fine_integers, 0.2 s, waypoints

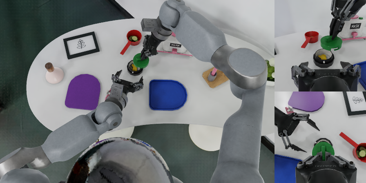R 601 -15 92, -8 36 -93, 98 21 0, 10. L 555 25 35, 84 -25 -49, -28 -96 0, 95. Camera 2 -20 1143, 39 2 -92, 4 -100 0
60058,-1491,9200,-17743,-22057,-3415,963,55462,2526,3474,25684,-3659,15001,9482

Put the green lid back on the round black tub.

59843,-395,8261,-17763,-21953,-3425,0,55464,2526,3473,25659,-3660,15011,9617
